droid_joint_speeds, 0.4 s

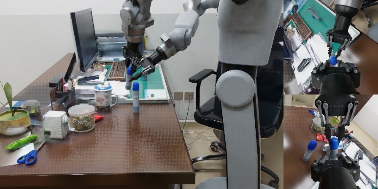R joints 4 59 -82 115 59 -27 41, 454 93 135, 64 54 -54, 77 -43 48, 25. L joints -66 -55 135 -119 -53 3 7, 438 113 179, 29 -43 -86, -87 26 -43, 27. Camera -62 1186 488, 36 -87 -34, -92 -38 -1

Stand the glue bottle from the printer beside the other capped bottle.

[0.00, 0.00, 0.00, 0.00, 0.00, 0.00, 0.00, 1.00, -0.06, -0.24, 0.19, -0.04, 1.91, -0.23, -0.30, 1.00]
